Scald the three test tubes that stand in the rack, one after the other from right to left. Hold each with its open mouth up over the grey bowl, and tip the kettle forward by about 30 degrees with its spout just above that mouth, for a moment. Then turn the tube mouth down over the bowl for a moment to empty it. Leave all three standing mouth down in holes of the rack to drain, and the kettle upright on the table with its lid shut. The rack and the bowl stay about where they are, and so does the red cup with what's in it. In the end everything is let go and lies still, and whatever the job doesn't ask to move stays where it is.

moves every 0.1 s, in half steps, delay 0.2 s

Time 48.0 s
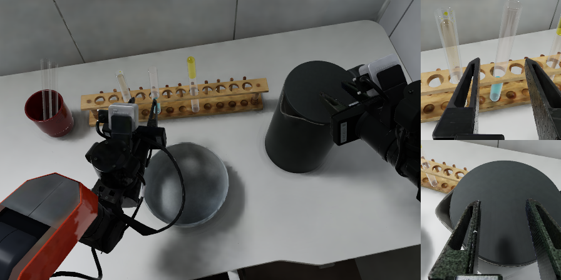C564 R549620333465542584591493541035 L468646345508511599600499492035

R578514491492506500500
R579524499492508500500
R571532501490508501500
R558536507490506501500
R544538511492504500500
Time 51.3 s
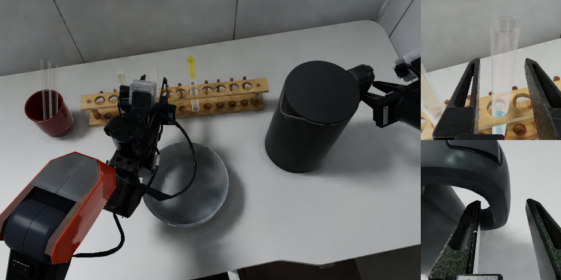C564 R574647353460553575588500548035 L471650361508506599599509492034

R490510517 L501496502
R492508515 L501496502
R493504512 L499496502
R493504512 L498494501
R493504512 L498494501
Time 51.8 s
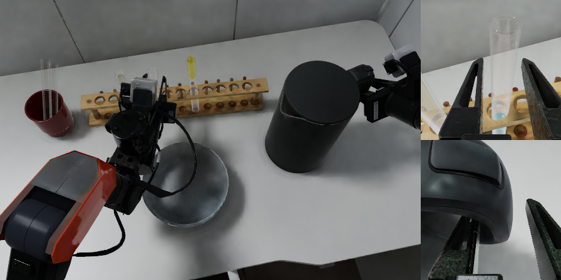C564 R572650357459553574588500548035 L471651362508508599599510492030

R493506512 L500492500
R494504510500500500465 L500494500500500500478
R497500505500500500465 L500494500500500500478
R499498504500500500478 L500496500500500500488
R499496504501500502481 L500496500500500500492
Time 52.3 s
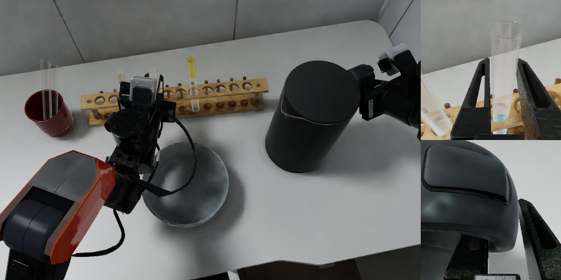C564 R570651359459553574588499548019 L471650362508508599599510492017

R499496504501500502481 L500496500502500499492
R499496502501500502481 L500496500502500499492
R499496502
hold
hold
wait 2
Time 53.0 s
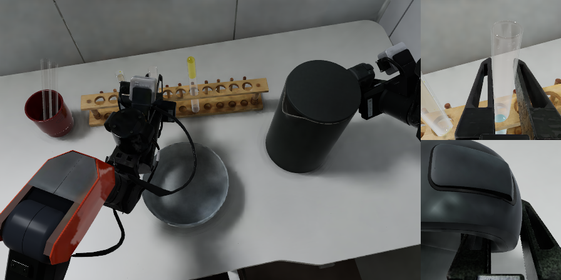C564 R571651359459553574588500548019 L471650362508508599599510492017

R500492500 L500488500
R500486500 L500476500
R498468499 L502444499
R496448499 L504416499
R484422494506500498490 L508390500
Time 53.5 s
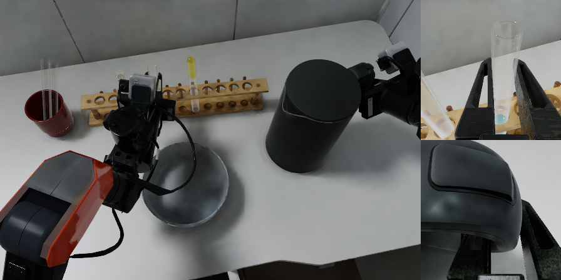C564 R571651359460554573588501548019 L471648362508509599599510492017

R474396495513502496490 L510376499
R451376487519502495490 L512378497
R435376476521502494490 L511384495
R427390470520500497490 L514416475501500498490
R432402471520502497490 L519444457
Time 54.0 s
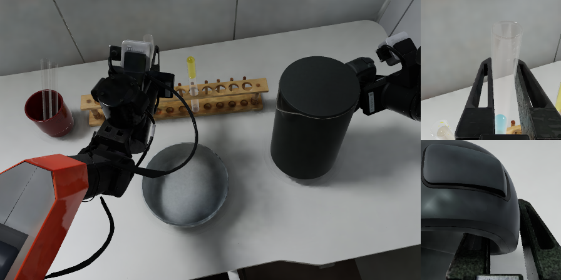C564 R566640353468560573590497543020 L472624362507509599599510492017

R441410475520502497490 L522468450499500496490
R444410478520500499490 L523484440497502497490
R444408478519500501490 L524492429497502497490
R447406480521502500490 L526494420496502495490
R457416487519500503490 L519492443
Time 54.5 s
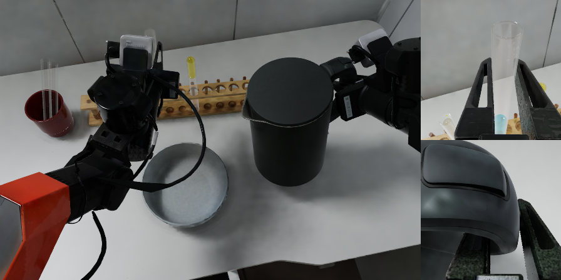C564 R555631346475561575591489540020 L476617352507509599599508492017

R462422490520500505490 L519490443499504496490
R466424491520502505490 L519494434
R466420489519502503490 L526496420498502494490
R469424492519498507490 L521494442498502494490
R475430499519498509490 L520494445499504496490
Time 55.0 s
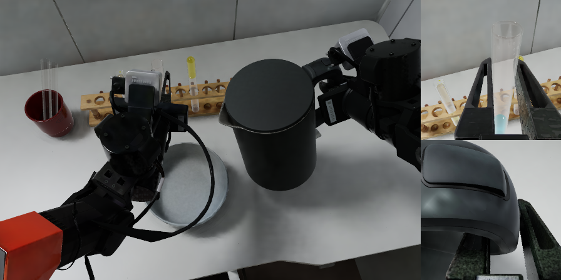C564 R547624340481561577591482537020 L481616335508511599600505492017

R484436502517502510490 L517496441
R487438504517502508490 L518500439499504496490
R485440504517500510490 L517496450
R485440506517500510490 L512496461
R491442507517500510490 L510498468
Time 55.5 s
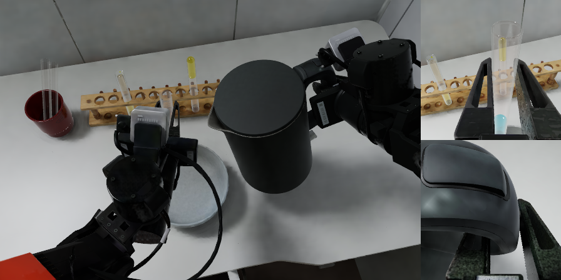C564 R544621338481560578591481537020 L484616323509512599599502490017

R494444508517500510490 L510498475499502498490
R494446508517500510490 L508500477
R494446508517500510490 L507500481
R494446508517500510490 L505500482499502498490
R494454508513500509490 L505500482
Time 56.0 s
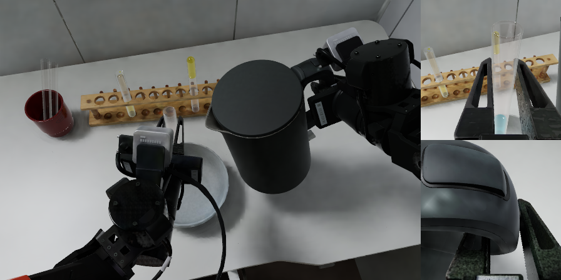C564 R544620338481559579591481537020 L486616317510512599599502489017

R495472505508500506490 L505500482
R499490502 L505500488
L502500493
hold
hold
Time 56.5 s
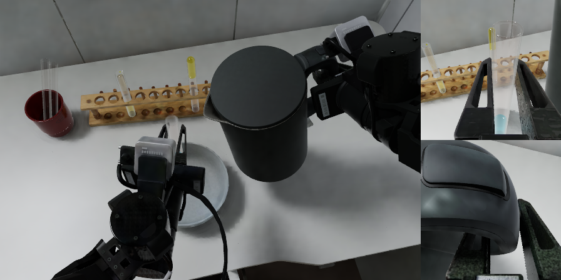C564 R543614339478553582592482536020 L487616314511512599599501489017

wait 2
R493484498503500497490
R486472495505500495490
R471442492511500487490
R460420490516500481490
R458422491517498479490
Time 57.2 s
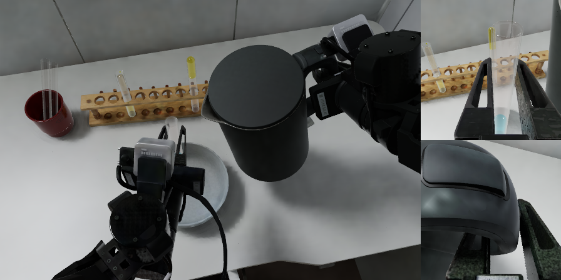C564 R541610338482552583591476534020 L487616314511512599599501489017

R460434492513498480490
R471452492510500476490
R476462494508500475490
R481474497505498482490
R485482498505498486490
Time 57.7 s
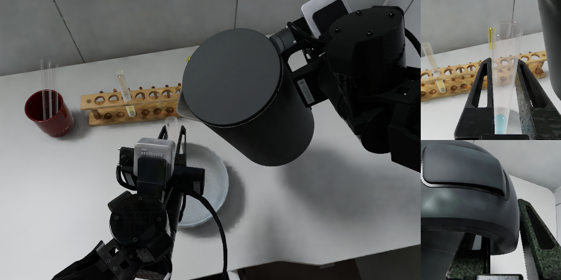C564 R534594336490545589585457531020 L487616314511512599599501489017

R494492500502500491490
R501502502500502494490
R501504502
R501504502
R501504502
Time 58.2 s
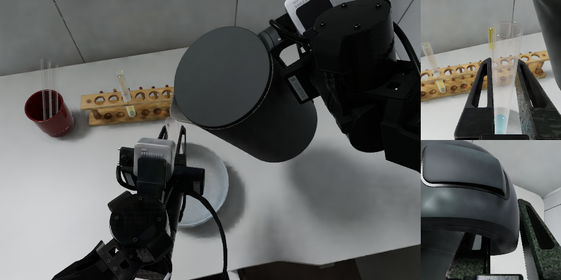C564 R532591335491543590583453531020 L487616314511512599599501489017

R502504501
R502504501
hold
hold
hold
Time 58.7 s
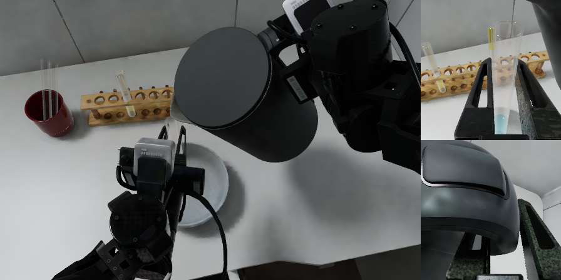C564 R532592336492543590582452531020 L487616314511512599599501489017

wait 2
R507508502499500504490
R512516505496500507490
R525534510493500519490
R539544514491502527490
R548552516490502532490 L500500500504500499490
R550558515488504530490 L500500500506498498490
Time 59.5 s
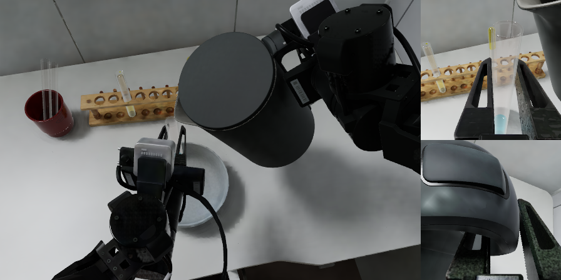C564 R534598337486547587586463534020 L487616314511512599599501489017

R538540510492504523490 L502506499
R535538513495502518490 L503510497508498500490
R536542519495500520490 L501508498516496500490
R536540517497502518490 L501514498513498501490
R543546519495502512490 L504520499507500502490
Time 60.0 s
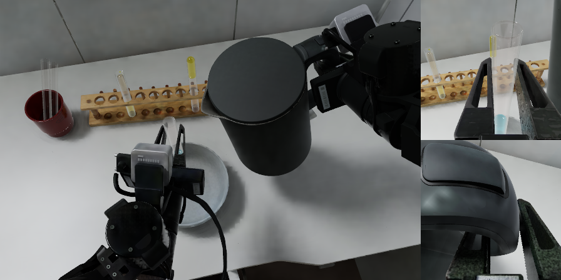C564 R543611341477550583592482536020 L486614313509502600600498491017

R539548522495500512490 L502512499505498503490
R540548524496500509490 L502508499504498501490
R542554526496502507490 L502508499500500471490
R542560526494500508490 L502506499496502441490
R540558524494500510490 L502504499495502437490
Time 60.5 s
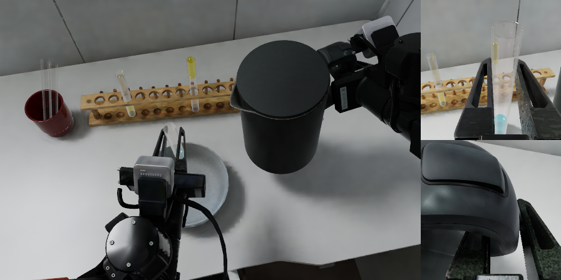C564 R553622346475551582593489534020 L486616313508497600599490492017

R544558523494500510490 L500502500495502437490
R544560523494498510490 L500504500496502433490
R541560522494500510490 L501502502496502439490
R541562520494500508490 L501504502494502435490
R533558516494498510490 L501504502494502433490
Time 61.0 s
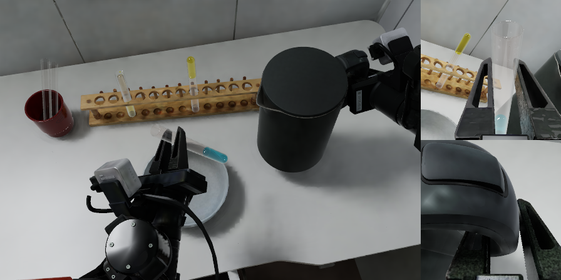C564 R564634353472551581594496534020 L487616313508497600575435492017

R528552511494498508490 L501504502495502443490
R516534504495500505490 L501504502498502469490
R508530500495498505490 L498504501498502461490
R504528501498496507490 L498504501496502447490
R506532500496498507490 L499504502497502451490
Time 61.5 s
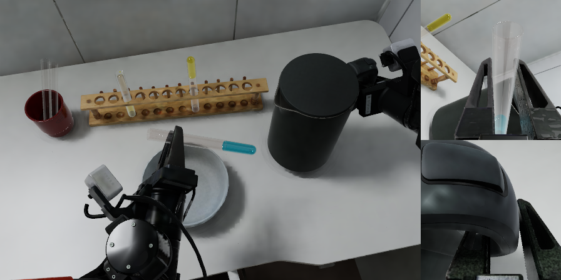C564 R570643356472552581594499534020 L487616313508497600540409494017

R505532496495498505490 L501502502498502461490
R498526494495498504490 L501504502495502460490
R496522493495496504490 L499504502495502452490
R496522493497498505490 L499502502496502447490
R494522493497498505490 L499502502496502455490
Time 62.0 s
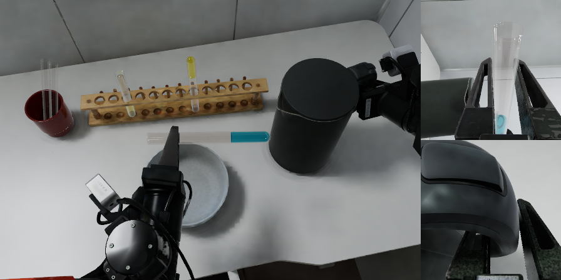C564 R572648357471551581594500534020 L487616313509497600492400498017

R495524491495498504490 L499502502495502437490
R495528489492498502490 L501502502492502413490
R497526488490498503517 L501502502492502405490
R499526488490498503517 L500504500492504405490
R499528488490498501514 L500504500492504405490
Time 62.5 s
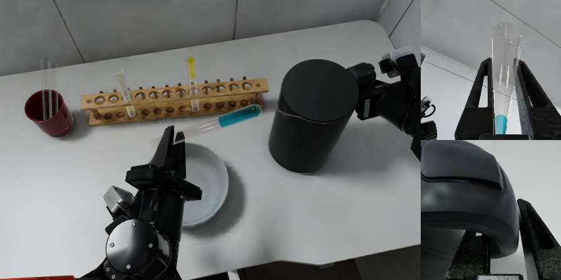C564 R571648358470548582594501534022 L487616313508497600430428503017

R497542480485496500500 L501502502494502402490
R497544480485498500500 L501502502495502445490
R497544480484498500500 L502504501499502488490
R497538482485498500500
R498530486489498499500
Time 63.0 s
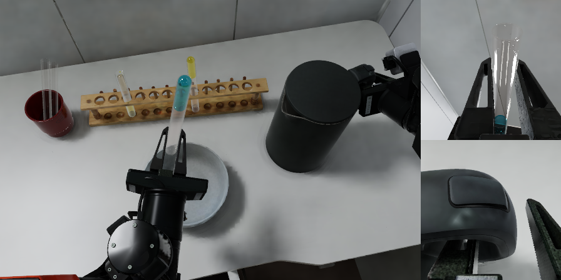C564 R572646358469546583594501534035 L487616313508496600402481507017

R500520492494498500500
R501512496
R501506498
hold
hold
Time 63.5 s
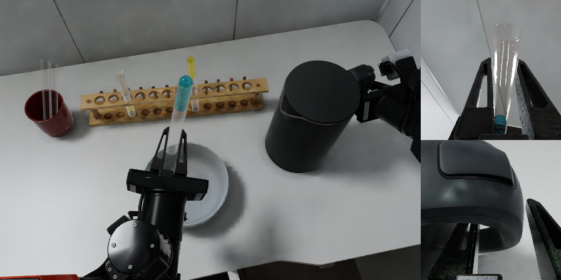C564 R571650357468550580594503535035 L487616313509496600402481508017

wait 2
R507494488
R511490474
R518476453
R523464442
R524464446
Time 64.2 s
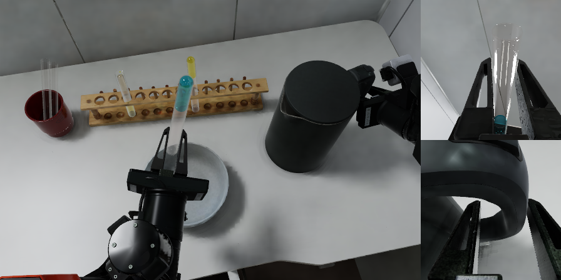C564 R572651353467551579593504536035 L487616313509496600402481508017

R516450437505490503500
R510438425506482507500
R498418424509478510500
R481414431511472511500
R457418443511468511500
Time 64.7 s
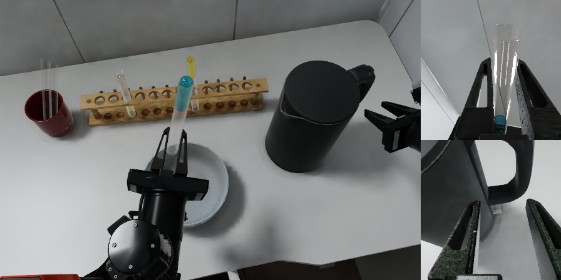C564 R574639334455548575588508547035 L487616313509496600402481508017

R443422453513468511500
R435436468511470509500
R433450477510474506500
R435458483508476506500
R431462484506476507500
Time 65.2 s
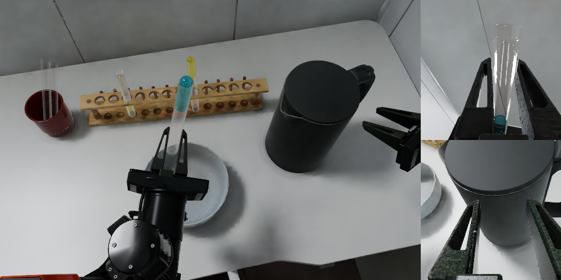C564 R562625324434540564573511567035 L487616313509496600402481508017

R428464489506476507500
R426464489505476505500
R455476494505486503500
R452478492503486503500
R442476491504482505500
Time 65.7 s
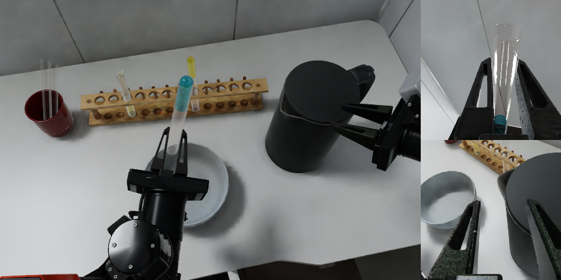C564 R544617320420534550556511582035 L487616313509496600402481508017

R426468489506476507500
R455480494503484503500
R455476494504484505500
R443470489504480505500
R427468485506476507500
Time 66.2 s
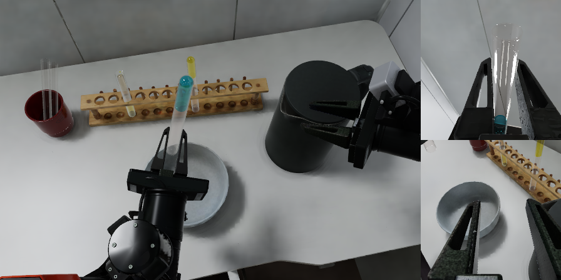C564 R533613317413530539544511589035 L487616313509496600402481508017

R454478492505484505500
R454478492504484505500
R442470491504482507500
R430466486504476507500
R454478492504484505500
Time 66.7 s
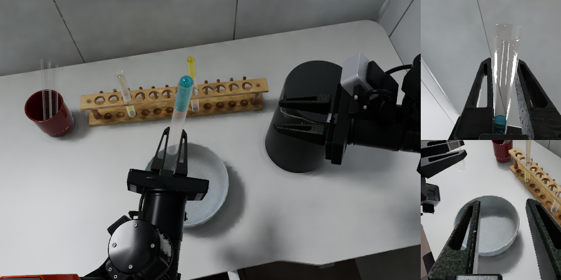C564 R519607314406526525528510595035 L487616313509496600402481508017

R461480494504488505500
R460480490504488505500
R458480491504486505500
R465482493503490503500
R472486497503492503500
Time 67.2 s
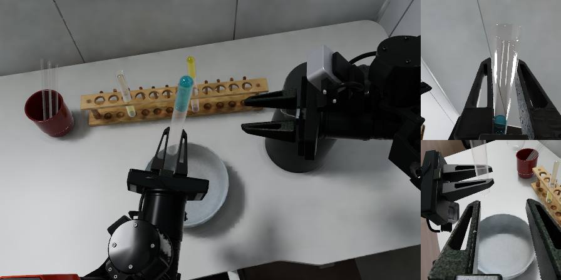C564 R508603311403522512515509598035 L487616313509496600402481508017

R479486498503494503500
R481490499502496501500
R482488497502496501500
R484490496501496504500
R485490498501496504500
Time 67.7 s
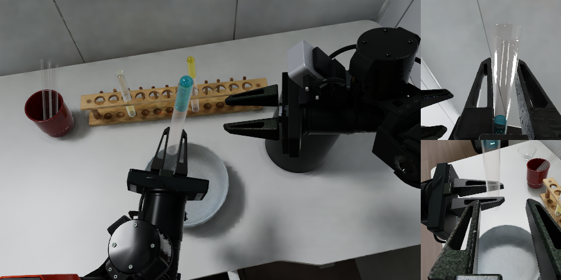C564 R503602310402520508510509599035 L487616313509496600402481508017

R485492498501496502500
R490492501
R496492501
R498494501
R498496501
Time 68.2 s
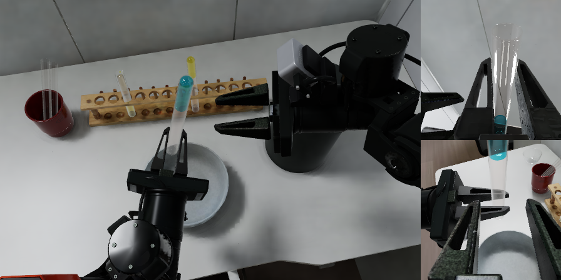C564 R500601310402519505507508599035 L487616313509496600402481508017

R499494502
R499496502
R501496502
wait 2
R490500501
R479502500
R464508498
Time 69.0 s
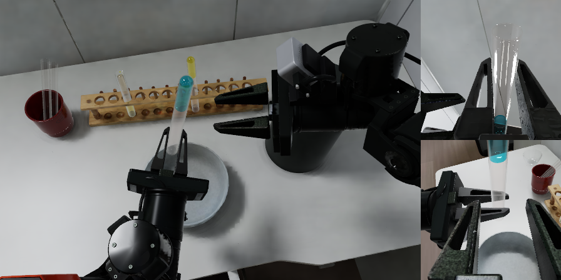C564 R500600310402519505507508599035 L487616313509496600402481508017

R456510498
R460508497
R468506498
R473504499
R477502500
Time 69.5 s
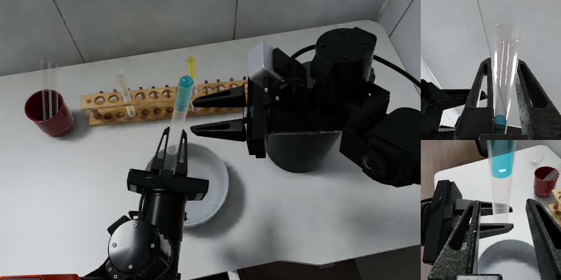C564 R492602310402519505507509599035 L487616313509496600402481508017

R481502499
R484502500
R488502501
R488502501
R486502502
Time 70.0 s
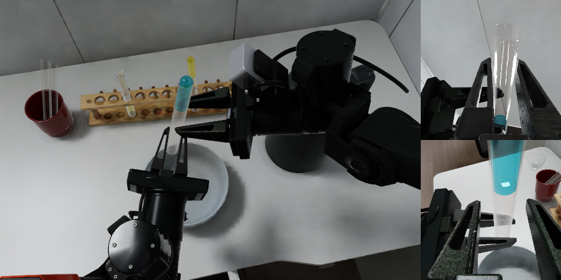C564 R487603310402519505506509599035 L487616313509496600402481508017

R485502500
R492502500500498500473
R498500501500498500473
R500500500500500500484
R500500500500500500492
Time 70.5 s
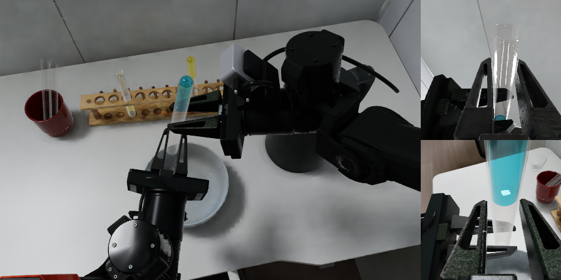C564 R485603310402519504506509599017 L487616313509496600402481508017

R500500500500500500492
R501500502500500500492
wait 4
L500500500500500500519
L500500500500500500519
L500500500500500500514
hold
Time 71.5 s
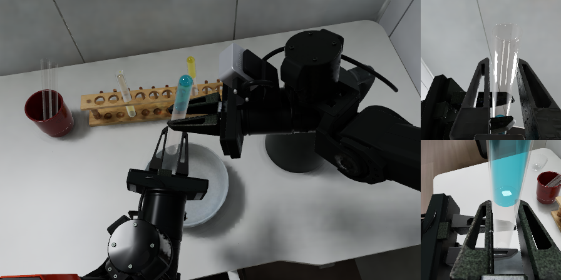C564 R485603310402519504506508599017 L487616313508496600402481508033

hold
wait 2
L497500476499498502500
L495502454497498505500
L490502432494502510500
L480498427491502513500
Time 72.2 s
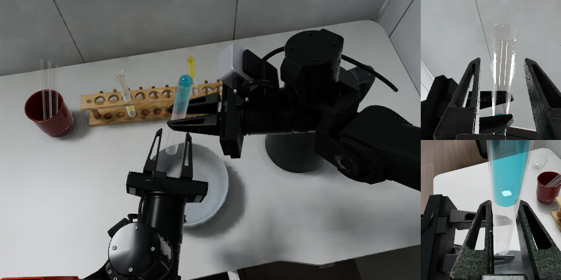C564 R485603310402519504506508599017 L486618309507498600402479506035

L483494447494502510500
R499506502501504498490 L468492476494502516500
R497512505502508493490 L446498494489502528500
R493526512502516485490 L427496499485500535500
R490534515505522480490 L421488499486498533500
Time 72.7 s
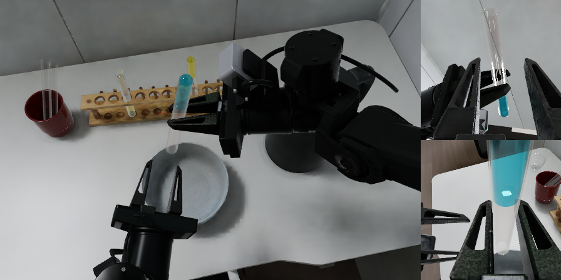C564 R485604311402521507509508599017 L481619300509508599408463512035

R486538525506524478490 L421486501488498532500
R485544529504526478490 L423484500488498532500
R482540548502530483490 L436486501490498524500
R481536559499532488490 L450486499494498516500
R487520543498520494490 L471490500498498509500
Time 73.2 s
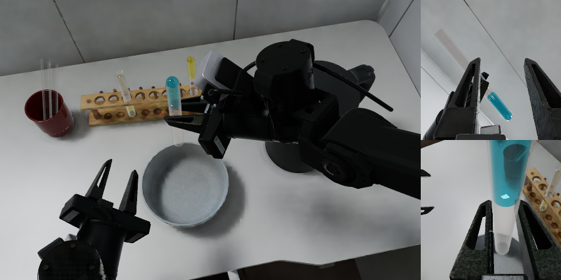C564 R483612318411535528530501595017 L466620300507522597422441519035

R487518543499520496490 L485492500503506541500
R487518558499528498490 L496496499505518578500
R485514552500524500490 L498498499503514563500
R485522552499524498490 L496498499503514563500
R486522562499530498490 L498498501502520582500
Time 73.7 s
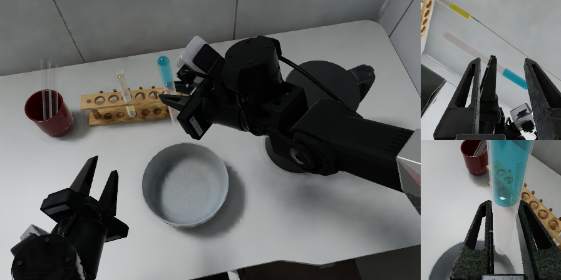C564 R480619332422541548552500585017 L462619300505524597456414524035

R487516551500522500490 L498498501501516562500
R487524551500522500490 L498498501503516562500
R490524563500530500490 L498498499505520584500
R489518551500524500490 L498500499503514562500
R489524549500524500490 L498498501503514562500
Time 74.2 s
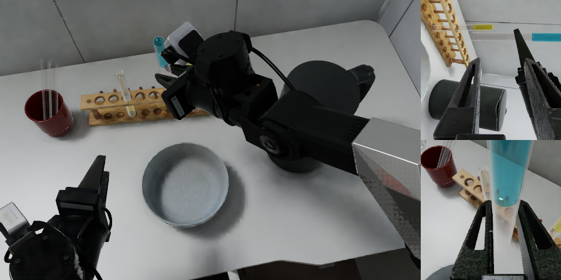C564 R478622346436540565571500570017 L462619300505525597527406523035

R490524561502530501490 L498498501505520584500
R489518549502522501490 L498498501503516562500
R490528540501518502490 L498500499501514558500
R494526539502520501490 L498498499503516570500
R494522537503518503490 L500498500503516563500
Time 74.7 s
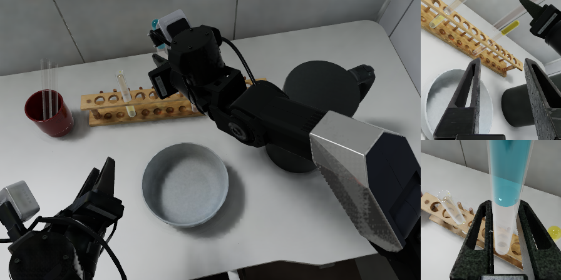C564 R476628358450540577583499555017 L461619300505525597577438512035

R495518518501510502490 L500498500501508533500
R496520507 L500500500501508533500
R497518503502504499490 L500500500503512547500
R497518503 L499500498502510545500
R496524501500504500490 L499500498501508535500
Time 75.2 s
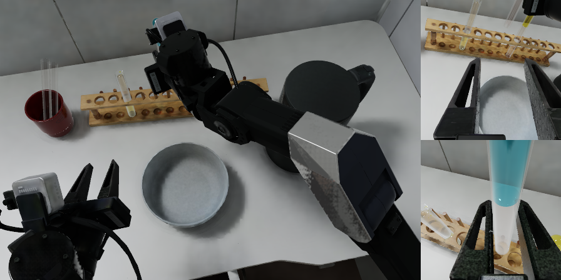C564 R475632363456537582588500548017 L461618300504525597598478501035

R498526501 L502500499501508533500
R498516501 L502502499499504519500
R499512498
R499512498
R499516496
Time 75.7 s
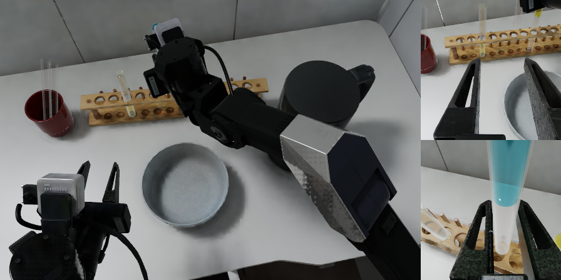C564 R475636364457537582589500546017 L461618300504525597600500496035

R499510498
R500506500
hold
hold
hold
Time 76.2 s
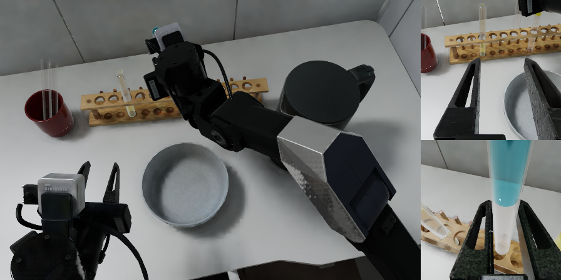C564 R475638363457538582589499547017 L461618300504525597600500496035

hold
R499504496
R496506493
R496514493
R496518495
R499520498
R499522498
